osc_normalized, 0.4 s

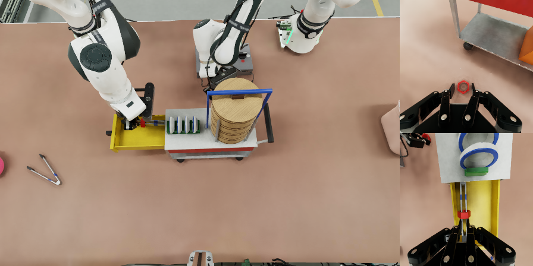R 502 -227 185, 2 -4 -100, 100 0 2, 16. L 322 110 19, 41 25 -88, 52 -85 0, 50. Camera 829 27 933, -35 -2 -94, 0 100 -2

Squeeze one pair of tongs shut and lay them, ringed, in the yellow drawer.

[0.000, -0.020, -0.067, 0.137, 0.013, 0.005, 1.00, 0.001, 0.001, -0.003, 0.000, 0.000, 0.000, -0.12]
